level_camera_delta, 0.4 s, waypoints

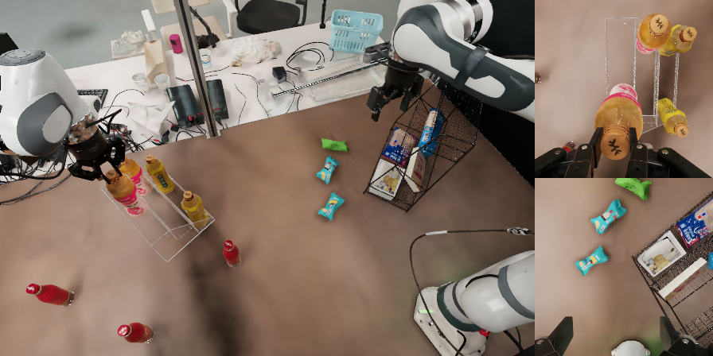R 345 597 583, 8 99 -15, 93 -2 36, 88. L -411 641 409, -2 100 -3, 67 3 74, 30. Camera 1047, 0 85 53, 100 0 0

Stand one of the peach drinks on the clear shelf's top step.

L495500489503502498470
